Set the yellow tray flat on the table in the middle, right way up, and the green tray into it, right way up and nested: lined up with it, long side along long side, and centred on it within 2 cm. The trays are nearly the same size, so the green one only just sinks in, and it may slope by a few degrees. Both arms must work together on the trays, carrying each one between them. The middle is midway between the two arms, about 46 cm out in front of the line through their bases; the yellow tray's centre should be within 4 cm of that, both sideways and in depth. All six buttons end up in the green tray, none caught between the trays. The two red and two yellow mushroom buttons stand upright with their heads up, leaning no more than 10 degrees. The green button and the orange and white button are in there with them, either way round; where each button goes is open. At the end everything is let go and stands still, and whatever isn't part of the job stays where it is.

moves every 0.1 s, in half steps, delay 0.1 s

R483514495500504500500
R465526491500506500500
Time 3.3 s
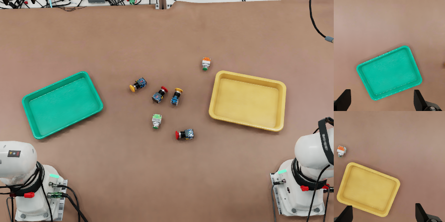C564 R612670442501600497599500514089e621625328 L370676438497600495600503506088e361625325

R426554478500514500500
R393576469503520500500
R368592455503524500500
R359598444503526500500
R359598438504526501500
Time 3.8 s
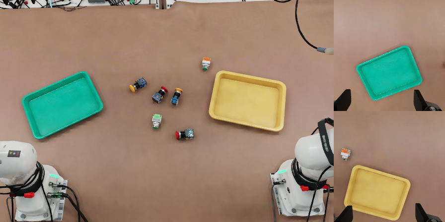C564 R591686439502600496600498503089e619625326 L370676438497600495600503506088e361625325

R363598437504528501500
R368596438504528501500
R370596441503528503500
R371596444503528503500
R368596447503530503500
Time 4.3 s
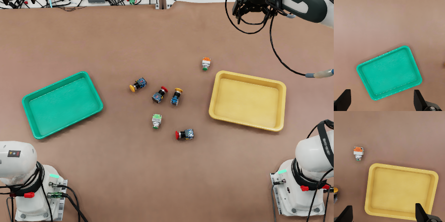C564 R568704430502600497599498488089e615624324 L370676438497600495600503506088e361625325

R366596451503530503500
R362600455501530504500
R361602460501528504495
R361604462500528503495
R362604467501528501494
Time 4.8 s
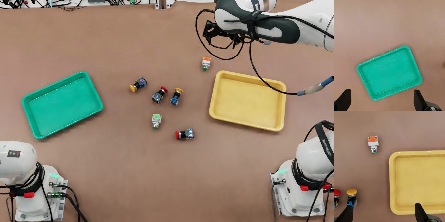C564 R539724420500600498595500469084e610626329 L370676438497600495600503506088e361625325

R362604469501528499500
R362604469501526499500
R360602472501526499500
R354598475501526501500
R351596478501526501500
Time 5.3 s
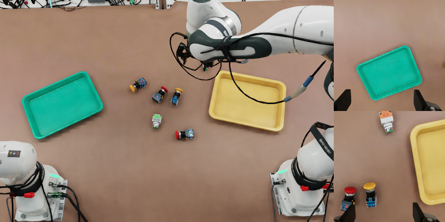C564 R518743412501600499590499456083e602632340 L370676438497600495600503506088e361625325

R348598478501528501500
R348600478500528500500
R348598481500526500500
R353598485501526501500
R375580493503522500500
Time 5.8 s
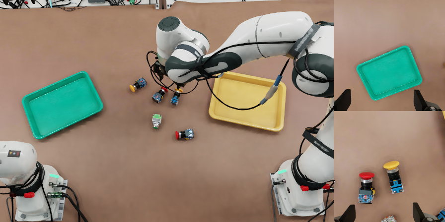C564 R490763403500600499581499441083e588644352 L370676438497600495600503506088e361625325

R398564499503518500500
R435534509503512500500
R462510516504508501500
R482494521504506501500
R492488520504504499500
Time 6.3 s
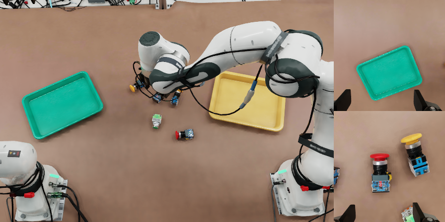C564 R480771402500600498578499437083e579653356 L370676438497600495600503506088e361625325

R492488514
R493492510
R496494504
hold
hold
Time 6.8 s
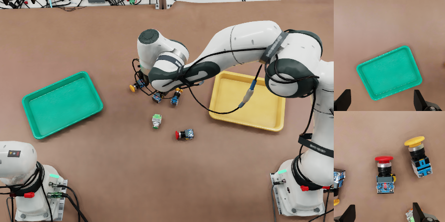C564 R480769403500600500577500436083e579653356 L370676438497600495600503506088e361625325

R499504501
R500504503
hold
hold
hold
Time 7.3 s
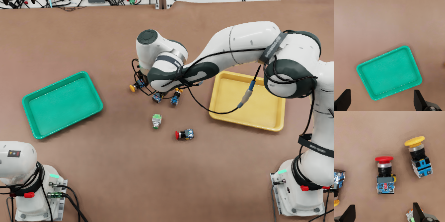C564 R479770404501600500576499436083e578654357 L370676438497600495600503506088e361625325

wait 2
R507538507501496501500
R512576517501494501500
R513604518500492503500
R510618515499492504500
R506600508499492504500
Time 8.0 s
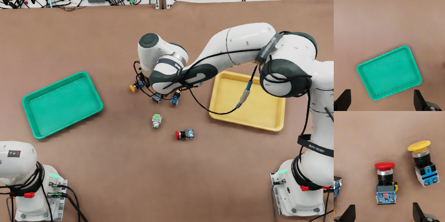C564 R482783406501600500577499436083e576658359 L370676438497600495600503506088e361625325

R500572503500492503500
R496536501500494503500
R492512500501494504500
R492498503501494504500
R493496504501494504500
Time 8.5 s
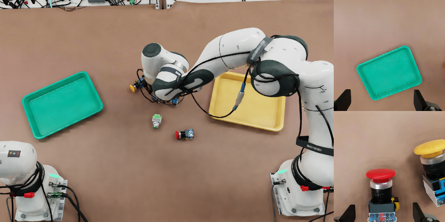C564 R482791406501600499578499437083e574663362 L370676438497600495600503506088e361625325

R496496504501496504500
R497498503
R497500503500496503460
R497502503500494503460
R499502501500496503460
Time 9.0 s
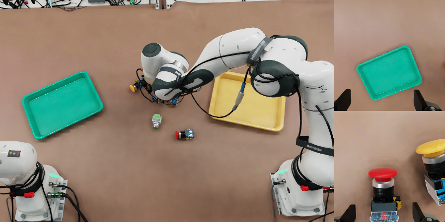C564 R482791407501600500578499438057e574663362 L370676438497600495600503506088e361625325

R499502499500496503460
R499502499500498503460
R500502497499498501460
R500478497499498501460
R501454496499498501460
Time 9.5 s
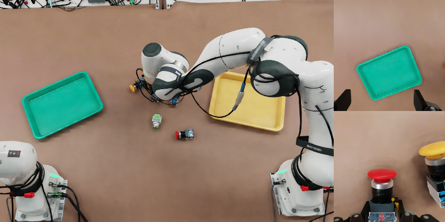C564 R481790407500600500579500439043e574662361 L370676438497600495600503506088e361625325

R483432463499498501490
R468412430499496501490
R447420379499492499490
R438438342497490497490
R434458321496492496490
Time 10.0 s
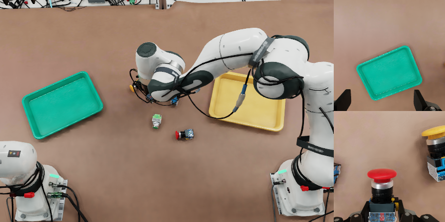C564 R472781397498600502583502444043e573660356 L370676438497600495600503506088e361625325

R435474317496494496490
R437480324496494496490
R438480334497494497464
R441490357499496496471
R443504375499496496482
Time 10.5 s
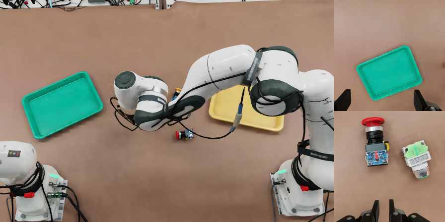C564 R456778360499600501588501452001e566659346 L370676438497600495600503506088e361625325

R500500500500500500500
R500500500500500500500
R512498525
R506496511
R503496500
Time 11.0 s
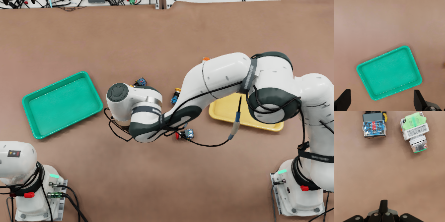C564 R455778358499600501588501453000e564659343 L370676438497600495600503506088e361625325

R503496497
R503496497
R504474499500500500514 L515518496500506500500
R506454500 L532536492500512500500
R539446535500498500517 L566576484501524499500
R574442567499496499500 L594606475503532497500
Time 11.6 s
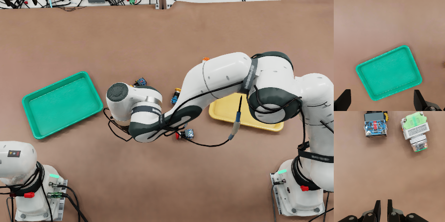C564 R455774359498600502589503454016e567656344 L375682439497600495600503500088e362625325

R615456597497494497518 L614630463501540496500
R644472613496494496514 L622638454501542496500
R656482610494494497528 L622638449503544494500
R654488602494494497515 L620634449503544494500
R650488595496494499529 L615632450503544494495
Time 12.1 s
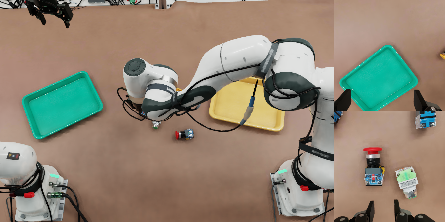C564 R474771382500600502591501458041e576650348 L396706434497600496597502476088e365625324

R644488593494494500520 L614630452503544494495
R638486590496494501528 L615632456503544494495
R636486590496496501516 L620636463501544493500
R613486571496496501519 L623640466500544494500
R591488550497498500507 L624642470500544494500
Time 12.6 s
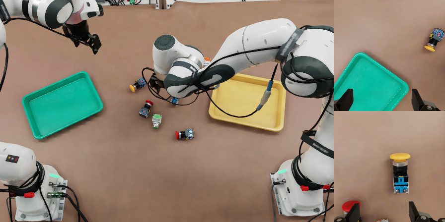C564 R498771403500600501593500462075e587644352 L418731426498600498587501451083e369626327

R557488519497500500506 L621642473501544496500
R531490497 L620642477501546499500
R515490484 L616640479503546500500
R511490483 L617638480503546500500
R511488483 L597614486501538499500
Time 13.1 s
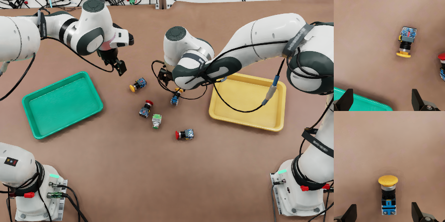C564 R503770408501600501593499463080e591642353 L443760419500600499569499428083e376632341

R511488483 L579590493501530499500
R511490486 L550550506503520500500
R508492491 L527520515503512500500
R506496497 L512500517503508500500
L506490517504506501500
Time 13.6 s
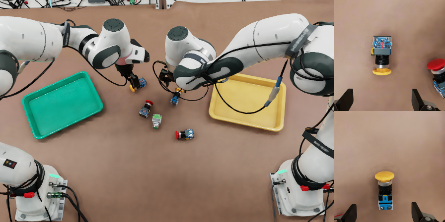C564 R505769405500600500593500462080e592641351 L451770417501600498562498422083e381636349

R500502503 L503490514504506501500
R499504504 L502494510
R499504504 L502496507
R497504503 L500498503
R496504501
